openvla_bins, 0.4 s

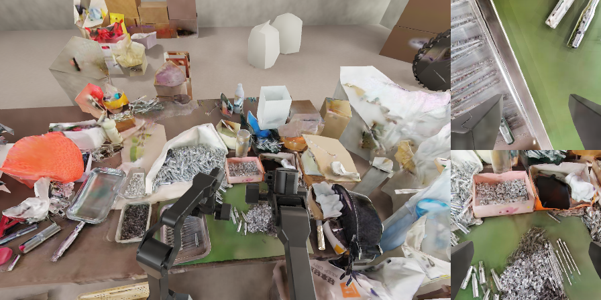R 158 135 711, 2 -11 99, 100 5 -2, 86. L -71 277 840, -3 70 71, 99 11 -7, 49. Camera 879, 1 -69 -73

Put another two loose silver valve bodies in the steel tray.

128 128 128 128 128 128 255 155 118 168 125 177 178 148
